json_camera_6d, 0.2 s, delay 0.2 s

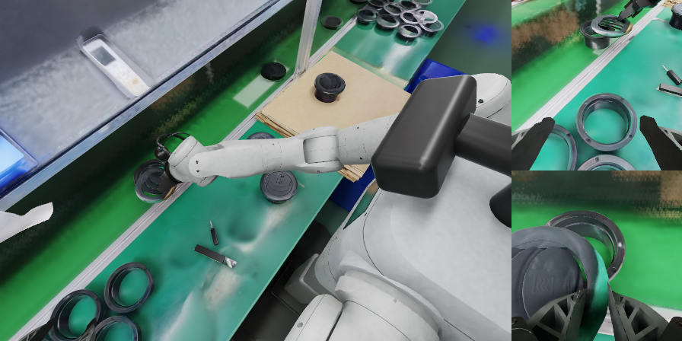R -274 7 749, -54 11 83, 50 -75 42, 20. L -363 300 465, 0 -36 93, 100 1 0, 82. Camera 755, 0 -48 -87
{"right": {"position": [-0.274, 0.007, 0.749], "rotation": [-0.674, -0.650, -0.352, 0.504, -0.752, 0.424], "gripper": 0.020}, "left": {"position": [-0.363, 0.300, 0.465], "rotation": [0.012, -0.934, -0.357, 1.000, 0.013, 0.000], "gripper": 0.082}}

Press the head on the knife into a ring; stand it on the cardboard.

{"right": {"position": [-0.288, -0.006, 0.764], "rotation": [-0.611, -0.732, -0.301, 0.627, -0.680, 0.380], "gripper": 0.000}, "left": {"position": [-0.363, 0.300, 0.465], "rotation": [0.013, -0.934, -0.357, 1.000, 0.013, 0.001], "gripper": 0.082}}
